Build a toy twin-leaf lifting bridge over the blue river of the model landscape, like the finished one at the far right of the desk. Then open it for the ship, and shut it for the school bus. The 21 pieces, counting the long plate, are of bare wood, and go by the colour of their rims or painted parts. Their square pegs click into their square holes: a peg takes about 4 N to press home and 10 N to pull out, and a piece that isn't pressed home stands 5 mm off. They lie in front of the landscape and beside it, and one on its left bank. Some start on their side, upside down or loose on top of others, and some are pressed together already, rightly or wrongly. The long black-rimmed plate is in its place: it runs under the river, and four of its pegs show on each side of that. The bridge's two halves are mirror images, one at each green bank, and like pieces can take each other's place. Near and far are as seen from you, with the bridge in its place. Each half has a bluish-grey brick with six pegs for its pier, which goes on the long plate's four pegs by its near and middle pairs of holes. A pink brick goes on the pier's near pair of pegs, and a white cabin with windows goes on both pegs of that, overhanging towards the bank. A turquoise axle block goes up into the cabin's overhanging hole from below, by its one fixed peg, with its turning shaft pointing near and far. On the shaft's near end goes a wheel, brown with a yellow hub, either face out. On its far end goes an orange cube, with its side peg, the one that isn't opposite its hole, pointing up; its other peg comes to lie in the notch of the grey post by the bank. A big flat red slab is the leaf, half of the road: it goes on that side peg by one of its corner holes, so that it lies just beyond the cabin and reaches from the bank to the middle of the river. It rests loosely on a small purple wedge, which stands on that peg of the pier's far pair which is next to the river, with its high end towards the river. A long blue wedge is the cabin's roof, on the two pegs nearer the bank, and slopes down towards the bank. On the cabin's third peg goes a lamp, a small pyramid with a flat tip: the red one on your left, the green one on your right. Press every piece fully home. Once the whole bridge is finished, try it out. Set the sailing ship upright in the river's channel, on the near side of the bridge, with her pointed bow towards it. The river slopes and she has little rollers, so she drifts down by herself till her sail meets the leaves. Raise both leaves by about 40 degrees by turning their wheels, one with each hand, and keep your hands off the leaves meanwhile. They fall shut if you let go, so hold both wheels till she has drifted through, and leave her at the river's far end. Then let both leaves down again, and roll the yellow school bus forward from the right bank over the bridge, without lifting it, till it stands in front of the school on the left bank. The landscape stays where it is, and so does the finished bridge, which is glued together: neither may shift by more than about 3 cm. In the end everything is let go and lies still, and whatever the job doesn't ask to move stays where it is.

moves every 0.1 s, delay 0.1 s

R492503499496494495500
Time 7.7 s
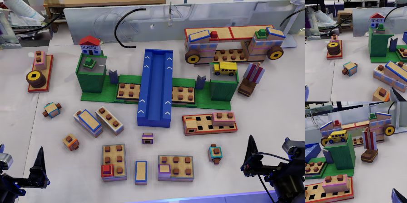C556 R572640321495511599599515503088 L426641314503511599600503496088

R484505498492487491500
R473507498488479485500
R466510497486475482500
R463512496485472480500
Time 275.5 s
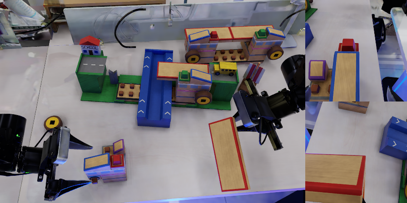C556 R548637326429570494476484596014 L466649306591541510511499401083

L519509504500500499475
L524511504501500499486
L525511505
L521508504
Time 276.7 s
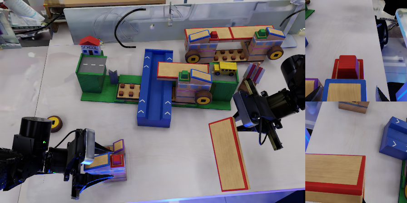C556 R547637326429570494476484596014 L478654309591540511512500401058

L500500500500500500460
L500500500500500500460
L500500500500500500469
L500500500500500500469
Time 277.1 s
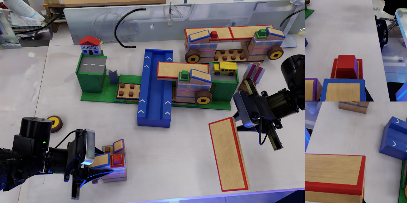C556 R547637326429570494476484596014 L478654309591540511512500401031

L500500500500500500469
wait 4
L500491500
R500499500 L500482500
L506475493505506499490
L513472487511513496490
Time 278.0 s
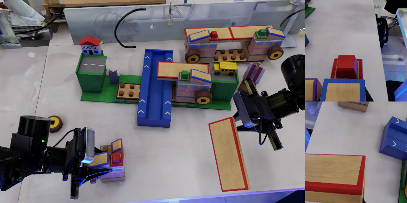C556 R547637326429570494476484596014 L478651308590542510512500401031

L519477480516520494490
L523480475519526493490
R493496495499497500490 L525481472521529492490
R486492491499494500490 L525482471522529491490
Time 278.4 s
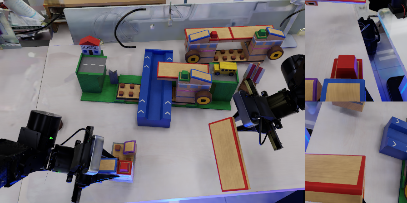C556 R547636326429570494475484596014 L485647302591540497489517402031

R477487484499490500490 L524482471522528490490
R471484480498488500490 L524481471522528490490
R466481477498486499490 L524480471521529490490
R464480475498485499490 L524481471521529490490
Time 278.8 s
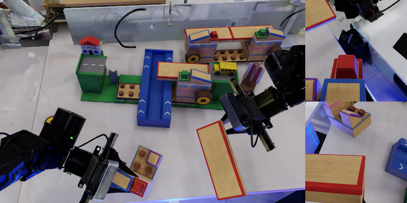C556 R537631320430570483462484591014 L494643292588540476459542419031

R464481474498485498490 L522483473520527491490
R464483475497486498490 L521484474519525491490
R469496479497490497490 L516487480516520493490
R473510482497493497490 L513489484512516494490
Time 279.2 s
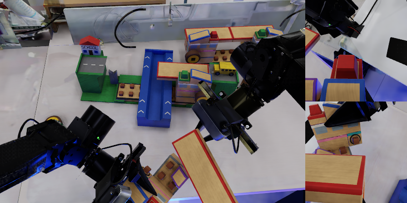C556 R521623308436569466442486580014 L503639282579544457438563453031

R479518489499497498490 L507491491507509495490
R483521493 L503492495502505496490
R491513499 L501493498500502496490
R497505502 L502492498500502496490
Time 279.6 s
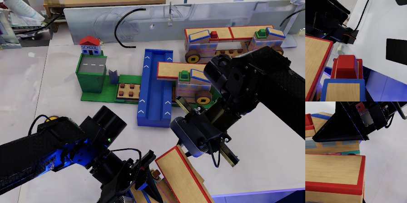C556 R514628303438569463439488579013 L505639281576546454436566461031

R501502503 L502492498500502496490
R501503502 L502492498500501496490
R501503502 L501492498499501497490
R501503501 L501493498499501497490
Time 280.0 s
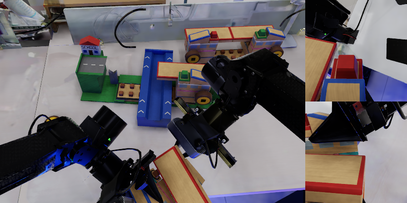C556 R514629304438569464440487579013 L505638281576546454436567462031

R502502501 L501496498
R501501501 L501497499
L501497499
L500498499
L500498499
L501498499
L501498499
hold
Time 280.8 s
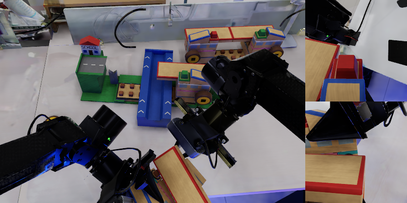C556 R514629304438569464440488579013 L505637280576545453437568462031

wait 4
L499500500501501499490
R501501500500499500490 L499501501502502499490
R501500500499499500490 L498503503503503499490
R501500500499498500490 L498505504504503499490
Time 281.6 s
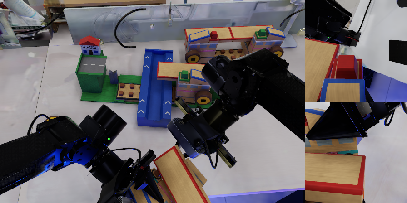C556 R514629304438570464440488579013 L505637281576544453438569464031

R500501500498498501490 L497507504505503500490
R501500499497498501490 L496508504505504500490
R501499499497499500490 L496508505505503501490
L495509504504503501490
